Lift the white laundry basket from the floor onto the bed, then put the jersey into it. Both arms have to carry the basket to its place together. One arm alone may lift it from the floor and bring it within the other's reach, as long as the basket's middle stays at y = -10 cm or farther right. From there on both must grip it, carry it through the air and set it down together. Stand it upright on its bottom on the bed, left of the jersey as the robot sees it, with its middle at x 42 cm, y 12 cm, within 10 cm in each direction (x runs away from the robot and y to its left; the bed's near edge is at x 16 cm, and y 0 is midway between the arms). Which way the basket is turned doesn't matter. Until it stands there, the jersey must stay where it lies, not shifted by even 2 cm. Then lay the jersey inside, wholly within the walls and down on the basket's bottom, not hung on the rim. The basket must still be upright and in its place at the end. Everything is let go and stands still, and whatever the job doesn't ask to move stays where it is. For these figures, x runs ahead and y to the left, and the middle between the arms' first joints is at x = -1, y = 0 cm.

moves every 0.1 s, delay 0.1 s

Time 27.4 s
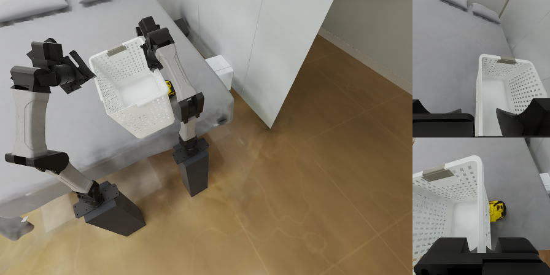C558 R443656433464576554590513542010 L385641402486558580585466539072

R502498502
hold
hold
hold
hold
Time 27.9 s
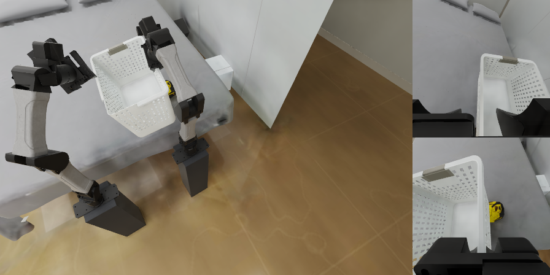C558 R444656433465576555590512541010 L385642402486558580585466539072

hold
hold
hold
L502504501
L503508503
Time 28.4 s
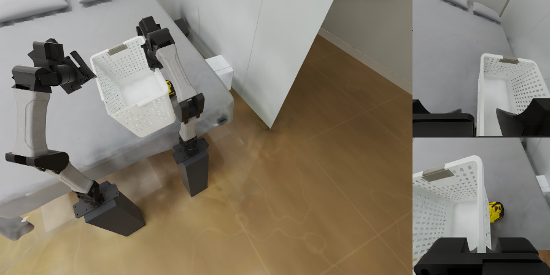C558 R444656433465576555590511542010 L386642403486558580585466540072

L505514504501501499500
L506514503503501499500
L506516500503501499500
L507516499503501499500
L505516500503501499500
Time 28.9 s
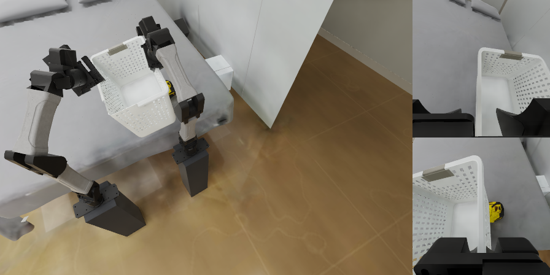C558 R444656433465576555590511542010 L389652408488559580586466538072

L504515501
L502507498
L501503497502500500491
L501499497503499499491
L500499496503499499500
